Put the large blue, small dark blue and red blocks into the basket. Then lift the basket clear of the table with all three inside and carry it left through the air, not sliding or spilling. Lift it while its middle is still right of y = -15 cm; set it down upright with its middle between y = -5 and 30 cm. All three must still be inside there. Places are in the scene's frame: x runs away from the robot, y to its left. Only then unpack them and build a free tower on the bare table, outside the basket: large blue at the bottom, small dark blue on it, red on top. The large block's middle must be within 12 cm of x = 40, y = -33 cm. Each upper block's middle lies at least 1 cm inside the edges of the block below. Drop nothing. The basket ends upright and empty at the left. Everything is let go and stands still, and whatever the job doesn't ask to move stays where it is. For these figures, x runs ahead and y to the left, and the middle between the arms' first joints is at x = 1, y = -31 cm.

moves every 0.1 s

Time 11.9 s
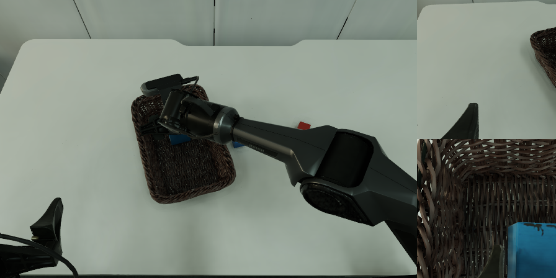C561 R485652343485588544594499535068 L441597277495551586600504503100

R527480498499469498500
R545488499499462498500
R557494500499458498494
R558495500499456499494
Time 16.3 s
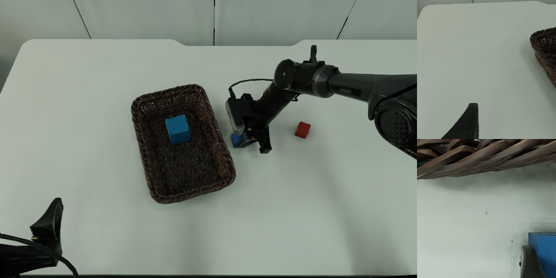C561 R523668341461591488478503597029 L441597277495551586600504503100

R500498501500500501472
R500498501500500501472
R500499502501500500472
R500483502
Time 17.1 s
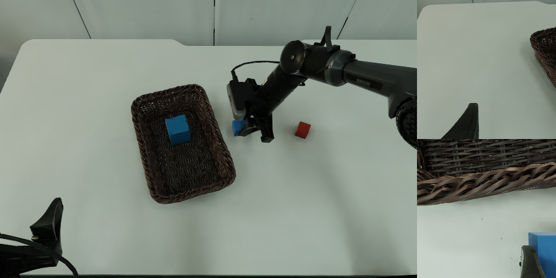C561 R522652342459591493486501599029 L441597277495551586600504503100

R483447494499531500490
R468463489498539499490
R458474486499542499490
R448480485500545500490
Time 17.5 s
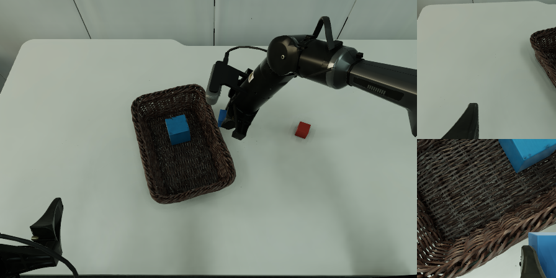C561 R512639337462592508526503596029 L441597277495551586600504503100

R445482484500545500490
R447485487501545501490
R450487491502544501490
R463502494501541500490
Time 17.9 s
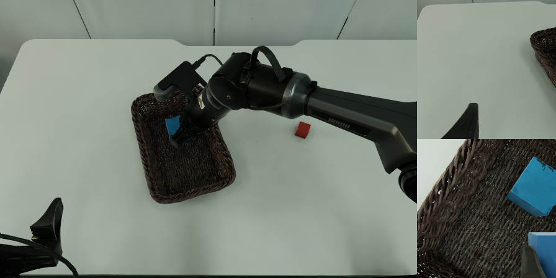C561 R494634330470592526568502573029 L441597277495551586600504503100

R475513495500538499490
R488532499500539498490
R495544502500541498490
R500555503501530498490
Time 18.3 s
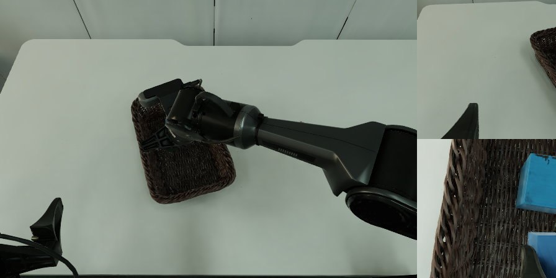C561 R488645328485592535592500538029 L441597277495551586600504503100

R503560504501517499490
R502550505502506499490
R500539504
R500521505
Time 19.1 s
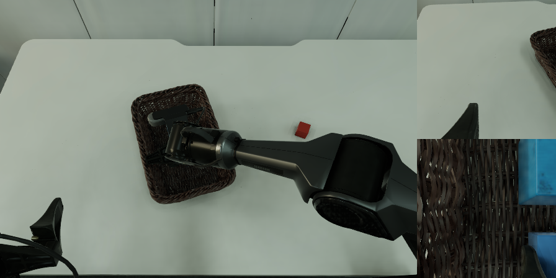C561 R489662328489592538596499529029 L441597277495551586600504503100

R501502503
R501502502
R501501501
hold
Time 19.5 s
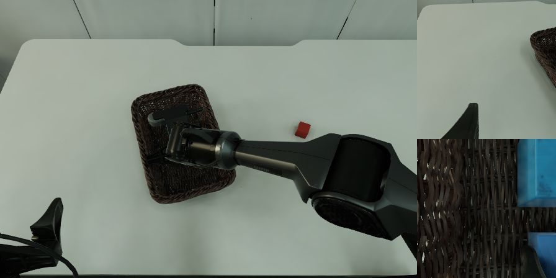C561 R489662328490592538596499529029 L441597277495551586600504503100

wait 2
R500500500500500500519
R500500500500500500519
R500500500500500500515
hold
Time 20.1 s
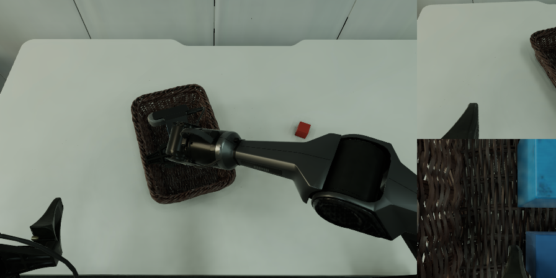C561 R489662328490592538596499529046 L441597277495551586600504503100

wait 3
R500485500
R500471500
R503457501499503500500
R505447501499506500500
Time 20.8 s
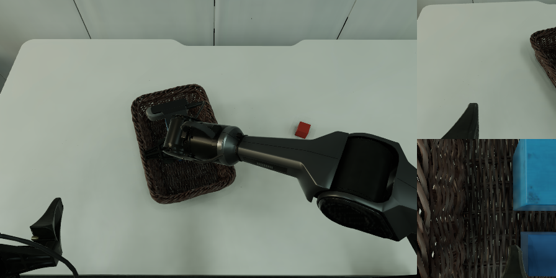C561 R489655329490592539596499528046 L441597277495551586600504503100

R518455502498510501500
R532467503498513500500
R551484504497516500500
R567497507497519500500
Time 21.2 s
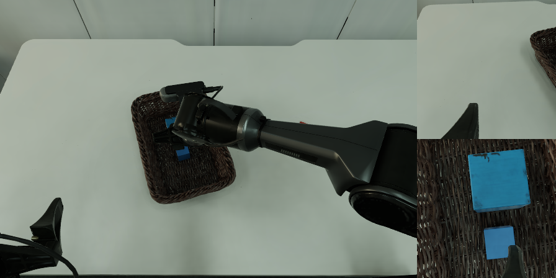C561 R500646330496593538599499514046 L441597277495551586600504503100

R575503509497520500500
R574503512498519501500
R572502512499519502500
R572502512499519502500
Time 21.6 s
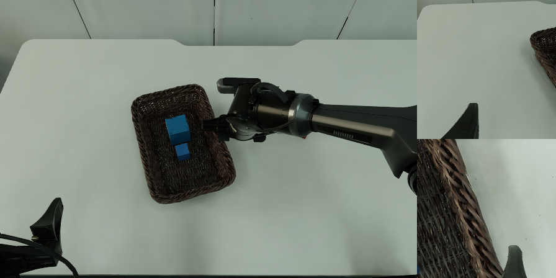C561 R526648334505594534600498491046 L441597277495551586600504503100

R571502511499519501505
R571503511499518501505
R570503510499518501500
R569503510499517501500
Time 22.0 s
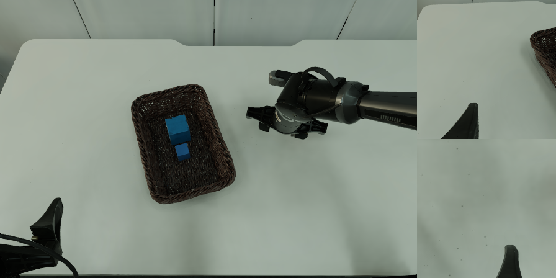C561 R547650338511594531596498472051 L441597277495551586600504503100

R557502509499515501500
R546501507500512501500
R526499504500506501500
R510497501
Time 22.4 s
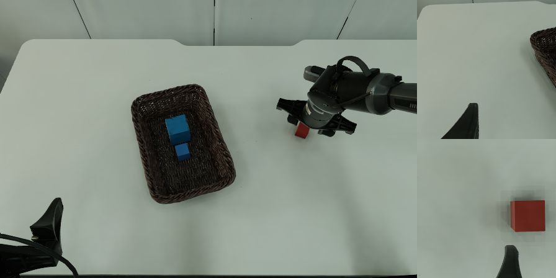C561 R565652341516595528590498457051 L441597277495551586600504503100

R501496500
R498497499
R498497499
R499497499
R499498499
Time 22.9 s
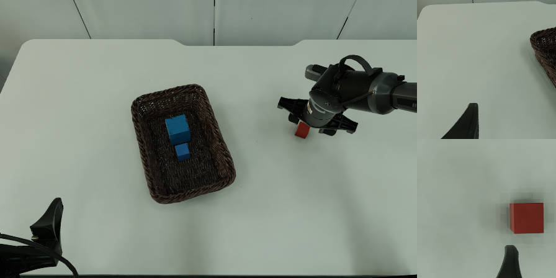C561 R565651341515595528590498457051 L441597277495551586600504503100

R499499499
hold
hold
R501512504
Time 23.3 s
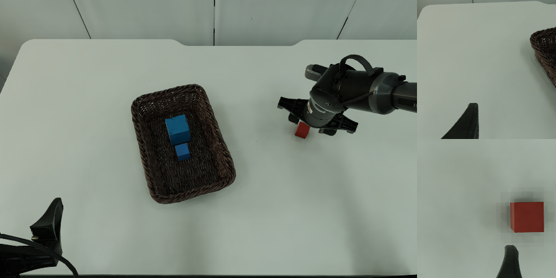C561 R565651341515595528590499457051 L441597277495551586600504503100

R502524509500499500500
R504537513
R507546516
R507540513
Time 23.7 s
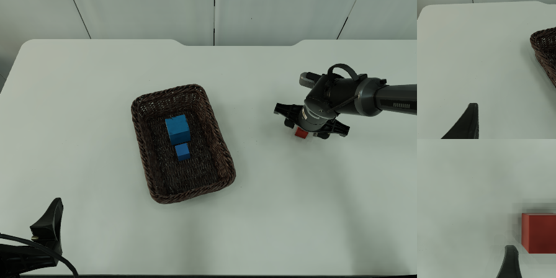C561 R565662344514595528591499459051 L441597277495551586600504503100

R506531511
R503516509
R502508507
R501503506
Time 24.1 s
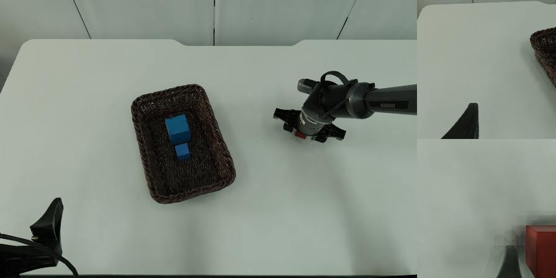C561 R566667345514595528591498459051 L441597277495551586600504503100

R501502505
R501502505
R501502505
R501502503
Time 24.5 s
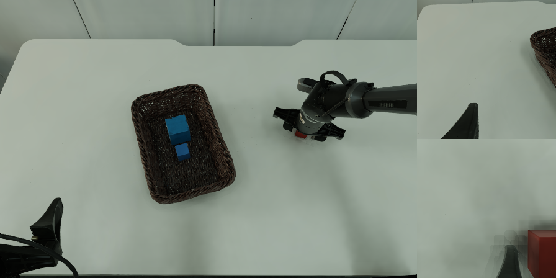C561 R566667346514595528591499459051 L441597277495551586600504503100

R501501502
hold
hold
hold
hold
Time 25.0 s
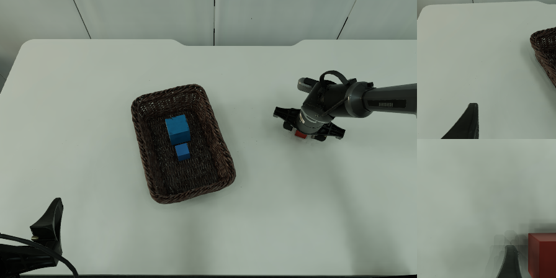C561 R566668347514595528591499459051 L441597277495551586600504503100

R500500500500499500460
R500500500500499500460
R500500500500499500464
R500500499500499500473
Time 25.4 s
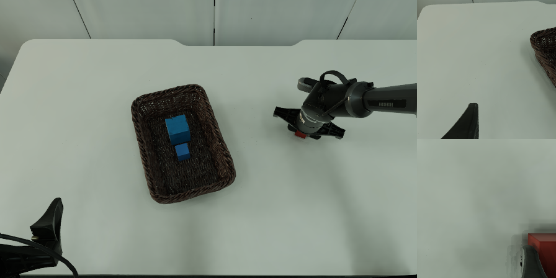C561 R566668347514595529591499459028 L441597277495551586600504503100

R500500499500500500473
R500500499500500500473
R500487499
R500474499
R493467496500496500490
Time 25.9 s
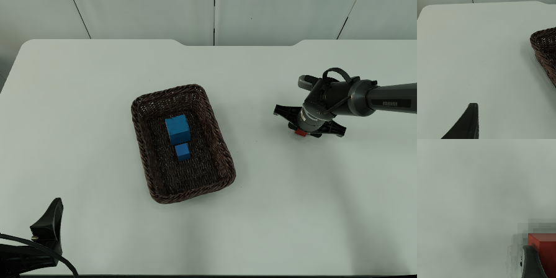C561 R566664347513595529592500460028 L441597277495551586600504503100

R485464494500492500490
R465469486500489499490
R447473479499487500490
R434476474499486500490
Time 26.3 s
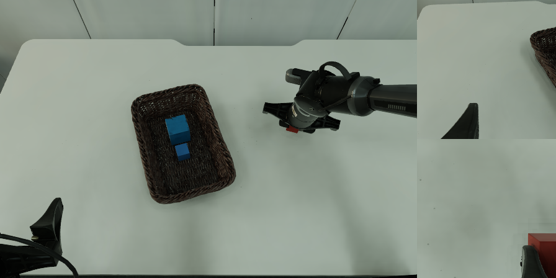C561 R557656344511595531595499470028 L441597277495551586600504503100

R431478472499485500490
R430478472500485500490
R430479471500484500490
R431481471499484499490
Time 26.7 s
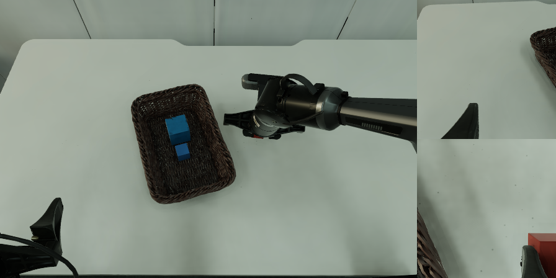C561 R531648335503594534600501490028 L441597277495551586600504503100

R432484469498484499490
R432485469498485498490
R432485469498485498490
R438490471498485498490
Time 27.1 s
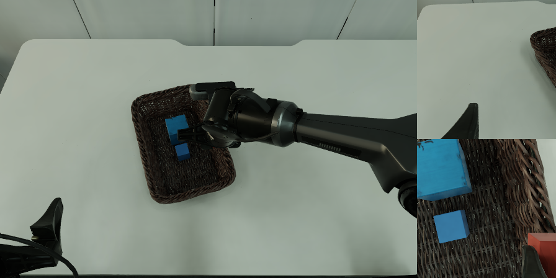C561 R507643326497594534600500508028 L441597277495551586600504503100

R444494472498485499490
R459511477498485498490
R470524482498486498490
R484541489498490498490
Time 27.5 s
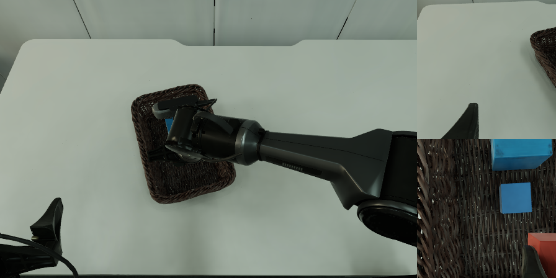C561 R494647319494595532597498524028 L441597277495551586600504503100

R491550494499493500490
R495544496499496501490
R498536497
R499519499
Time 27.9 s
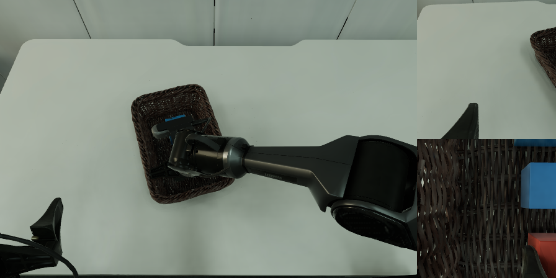C561 R493661318493595530596498529028 L441597277495551586600504503100

R499507500
hold
hold
hold
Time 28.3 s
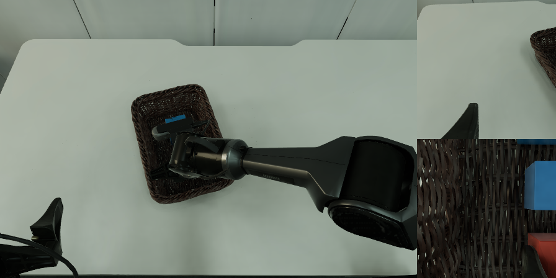C561 R493662318492595530596498529028 L441597277495551586600504503100

R500500500500500500520 L506505512493501497494
R500501499500500500520 L512511523486503493494
R500487500500500500515 L520518541479503488487
R501474500 L527521552475503483489
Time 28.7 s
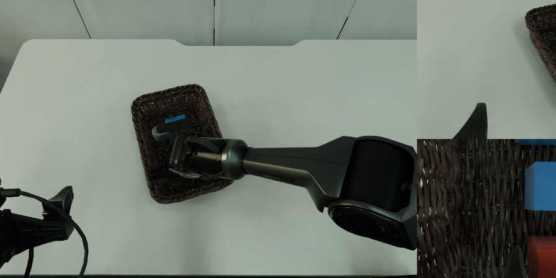C561 R493661318492595530596499529046 L444603285502567574600497501087

R509464499503499501500 L530526559475501481485
R516457497506498503500 L530529562476499481489
R535457494509497503511 L528535560478497483486
R549461492510497503511 L529539557480495484491
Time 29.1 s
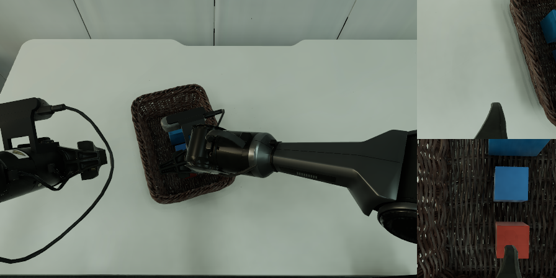C561 R499651317490593535595499531051 L451613302515583553598480504070

R558462490511497505513 L528545553482494486488
R561462491512497506509 L527549550483493488491
R563462492513497506512 L524553544484492490489
R563463493513496506508 L521553539486492492493
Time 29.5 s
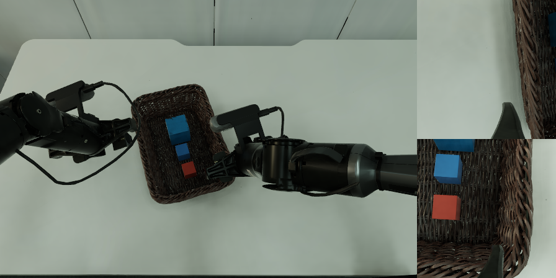C561 R520638314484588546594499534068 L458631318524591533593469517055

R563464493513496506512 L516545530489493494494
R564464492513496505509 L513537522492494496500
R564464491513497505512 L509520514496496498500
R564464491513496505509 L506508509
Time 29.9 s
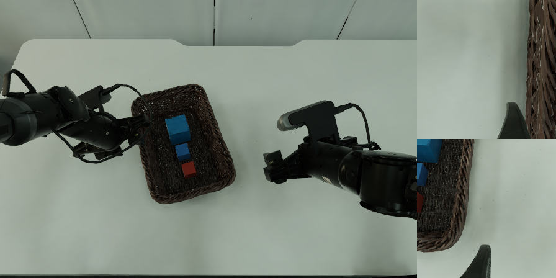C561 R545625312476578558593501537086 L461645325527593524590467528050

R563466491513495504512 L505500505
R561468490512495503508 L504499504
R549474491509495503507 L504499503
R538479491508495502505 L503499503
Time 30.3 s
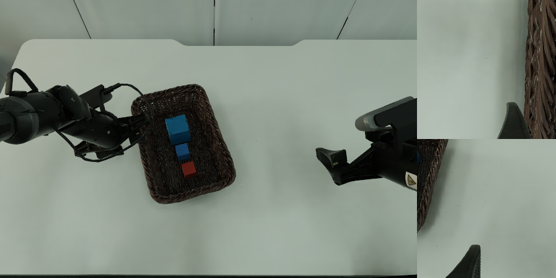C561 R565615310471569566592501540098 L462645326527593524590467528050

R519487494505496501500 L503499503
R505493497503497501500 L502500502
R499496499
R498497499
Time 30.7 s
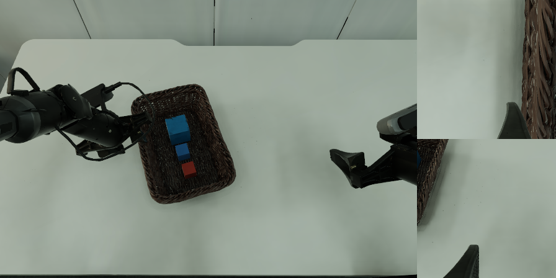C561 R569613309468567567591501542099 L462645327527593525590467528050

R498497500
R498498500
R498498500
hold
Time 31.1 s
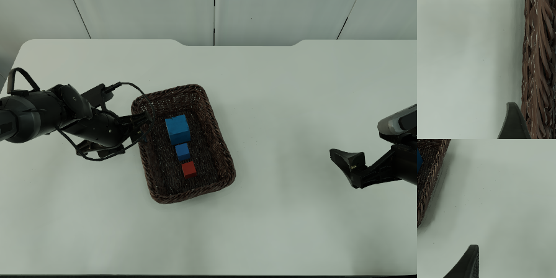C561 R568613309468567567590501543099 L462645327527593525590467529050

hold
hold
hold
L506511503500501500500
L512522507
